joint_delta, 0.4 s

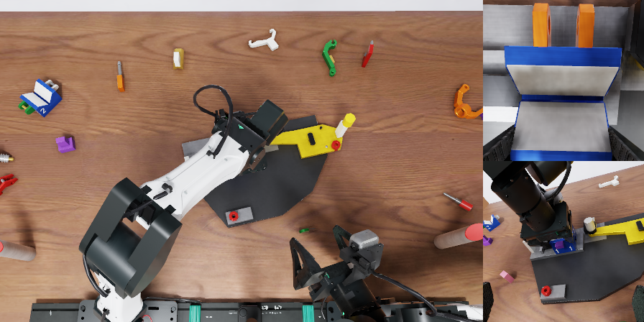R joints 95 20 23 -42 64 61, 138 -108 207, 86 41 -28, 28 -87 -40, 94. L joints -38 112 80 -49 -11 -52, 330 32 60, 24 7 -97, 24 -97 -1, 56. Camera 41 24 908, 32 0 -95, 0 -100 0

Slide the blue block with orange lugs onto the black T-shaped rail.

R500500500500500500501 L522480458506478514460
